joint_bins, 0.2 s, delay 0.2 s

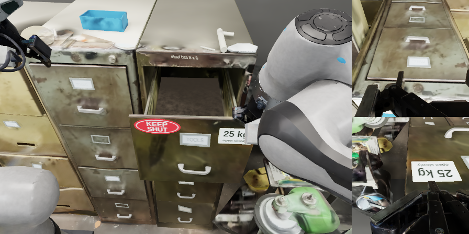R joints 16 -63 40 -161 20 123 35, 242 -141 1414, 42 -2 -91, 1 100 -2, 0. L joints 5 -63 6 -158 1 125 7, 350 448 1511, 49 -1 -87, -3 100 -3, 88. Camera -192 37 1828, 74 3 -67, 4 -100 0

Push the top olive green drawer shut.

123 137 136 125 129 145 129 0 128 128 128 128 128 128 128 255
